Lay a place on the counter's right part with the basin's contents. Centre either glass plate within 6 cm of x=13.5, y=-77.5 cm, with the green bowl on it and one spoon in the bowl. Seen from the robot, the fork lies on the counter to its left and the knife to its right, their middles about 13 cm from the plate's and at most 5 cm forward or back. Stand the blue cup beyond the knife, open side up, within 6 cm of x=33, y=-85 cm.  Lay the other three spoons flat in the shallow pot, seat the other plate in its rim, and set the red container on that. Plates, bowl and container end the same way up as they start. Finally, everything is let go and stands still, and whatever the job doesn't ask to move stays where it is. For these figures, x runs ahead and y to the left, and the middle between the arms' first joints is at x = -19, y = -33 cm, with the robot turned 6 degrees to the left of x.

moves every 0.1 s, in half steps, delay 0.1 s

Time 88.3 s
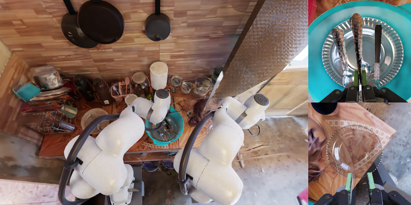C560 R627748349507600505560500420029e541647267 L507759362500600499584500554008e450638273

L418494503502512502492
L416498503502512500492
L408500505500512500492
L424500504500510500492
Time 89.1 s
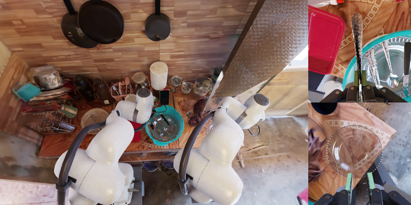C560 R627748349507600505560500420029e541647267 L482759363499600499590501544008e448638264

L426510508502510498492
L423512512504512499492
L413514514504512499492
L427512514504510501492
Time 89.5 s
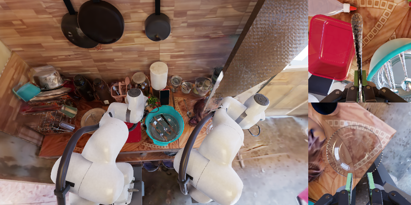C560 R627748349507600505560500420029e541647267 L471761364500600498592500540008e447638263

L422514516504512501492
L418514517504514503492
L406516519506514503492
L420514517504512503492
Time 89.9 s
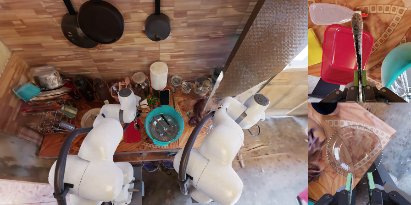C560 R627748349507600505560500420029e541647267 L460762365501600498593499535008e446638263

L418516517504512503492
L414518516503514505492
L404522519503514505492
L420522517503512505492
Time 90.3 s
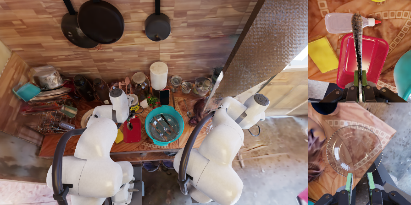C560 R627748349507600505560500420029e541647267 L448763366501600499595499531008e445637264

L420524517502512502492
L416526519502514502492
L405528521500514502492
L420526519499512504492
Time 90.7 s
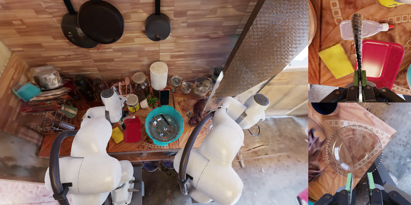C560 R627748349507600505560500420029e541647267 L436764367501600500597499526008e444637265

L418528521499512504492
L415526527499514504492
L404526529499514504492
L416524529500512502492
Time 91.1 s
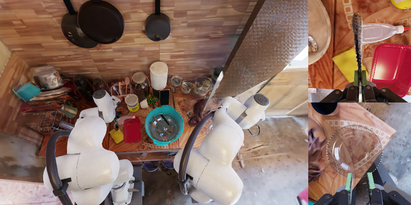C560 R627748349507600505560500420029e541647267 L424766367501600500598499521008e442637269

L414526529500512502492
L410528530499514504492
L400530530499514504492
L415528527497512504492
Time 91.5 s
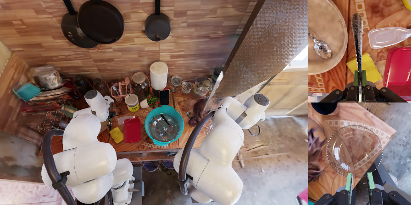C560 R627748349507600505560500420029e541647267 L413768369501600501599498516008e439637273

L411528526497512504492
L406530527497514504492
L394530527497514504492
L409530526497512504492
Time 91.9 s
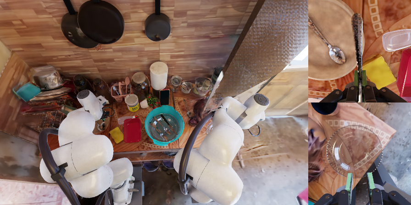C560 R627748349507600505560500420029e541647267 L401769370502600501599498512008e435637278

L407538525497512506492
L405544525497514506492
L397550526497514506492
L414544520495512505492
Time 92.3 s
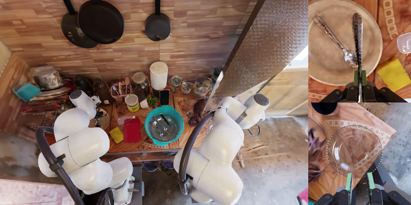C560 R627748349507600505560500420029e541647267 L390771372502600502600498507008e431638284

L432566519495508503492
L448586518495506503492
L459600518497506504492
L467588515497504504492
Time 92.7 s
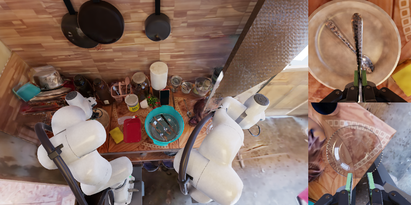C560 R627748349507600505560500420029e541647267 L382777373501600501600499504008e427640291

L473582514
L478572513
L482566513
L482556511
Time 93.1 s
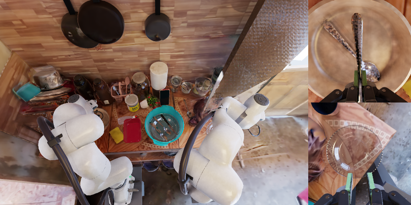C560 R627748349507600505560500420029e541647267 L380787373501600501600499503008e423643299

L484552512
L484546512
L486544510
L486544510
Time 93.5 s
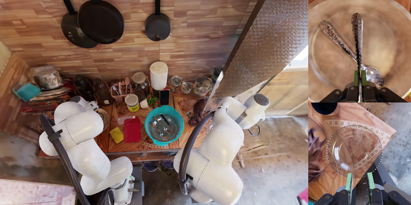C560 R627748349507600505560500420029e541647267 L379791373501600500600499503008e422644302

L489544508
L489544508
L489540508
L490534509
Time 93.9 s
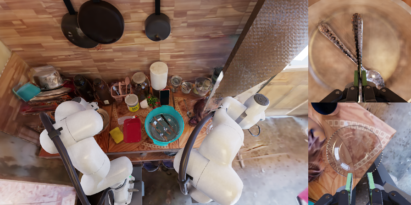C560 R627748349507600505560500420029e541647267 L379794373500600501600500503008e421646305

L490528509
L490524509
L490522509
L490522509
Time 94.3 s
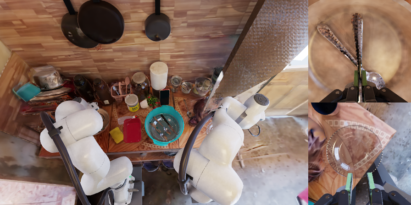C560 R627748349507600505560500420029e541647267 L379795374500600500600500503008e420646306

L493522507
L493516505
L495510503
L498504502
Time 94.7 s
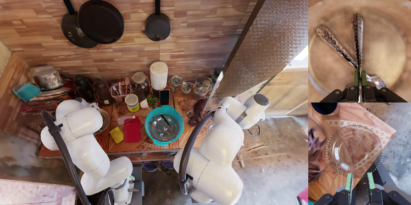C560 R627748349507600505560500420029e541647267 L378798375500600500600500502008e419648308

hold
L500504498
L500504498
L500504498
L500504498
L500504498
L500504498
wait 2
L500502498498500500514
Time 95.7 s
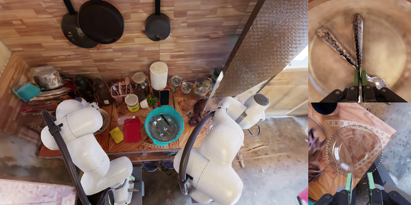C560 R627748349507600505560500420029e541647267 L378798375500600500600500502008e419648308

L500502498498500500509
L500502498498500500509
L505504497
L507504497
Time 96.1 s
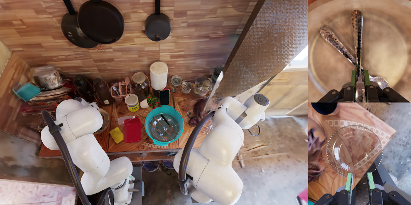C560 R627748349507600505560500420029e541647267 L377798375500600500600500502017e419648308

L507504497
L507504497
L507504497
L507502497
L507504497
L509474497
L509446495
L535410494498496500500
L560374490500492500500
L581374485500488500500
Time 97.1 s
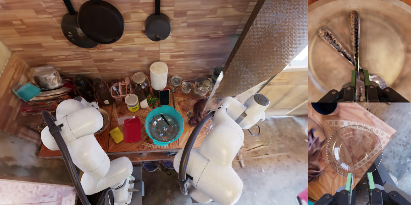C560 R627748349507600505560500420029e541647267 L379795376500600500600500502017e420647306

L597388475500484502500
L603412464500482502500
L579438464500486502500
L579446464500486502500
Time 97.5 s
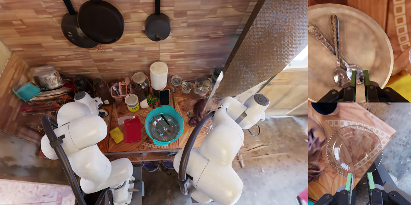C560 R627748349507600505560500420029e541647267 L391784376501600500600499507017e427641297

L581448465500484502500
L593446467499482504500
L574450470499486504500
L574448470499486504500
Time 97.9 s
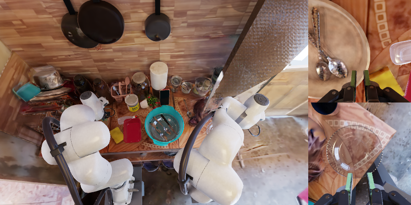C560 R627748349507600505560500420029e541647267 L402780375502600500599498513017e431639291

L576446468499484504500
L587444466499482504500
L568450469501484504500
L572450469501484504500
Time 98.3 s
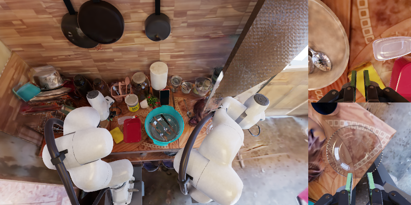C560 R627748349507600505560500420029e541647267 L414777373502600499598499518017e435638285

L574450468501482504500
L588448468502480502500
L570454471502484502500
L572452469502484502500
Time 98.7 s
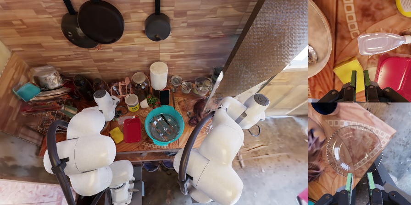C560 R627748349507600505560500420029e541647267 L425774372501600499597499523017e438637280

L574452468502482502500
L586450468502480502500
L566456470501482504500
L568456469501482504500
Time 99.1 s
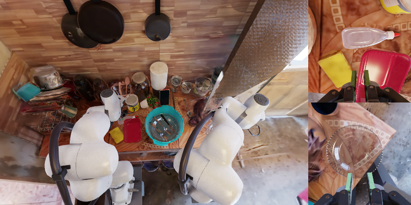C560 R627748349507600505560500420029e541647267 L436770371502600499596499528017e441637275

L570456469501480504500
L582454469502480502500
L561460472501484504500
L563460472501482504500
